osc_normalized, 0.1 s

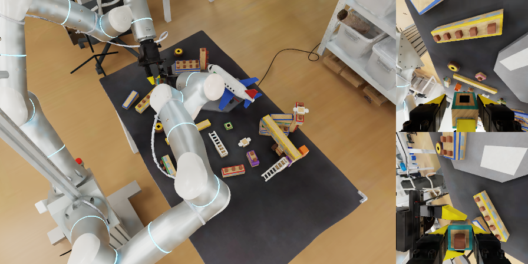R 545 229 160, -21 79 -57, -27 -61 -75, 31. L 540 240 154, -22 -79 -57, 94 -1 -35, 45. Camera 181 -611 1260, 28 41 -87, 83 -56 0

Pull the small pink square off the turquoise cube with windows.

[0.000, 0.000, 0.000, 0.000, 0.000, 0.000, 0.99, 0.013, 0.053, 0.038, 0.000, 0.000, 0.000, -0.09]
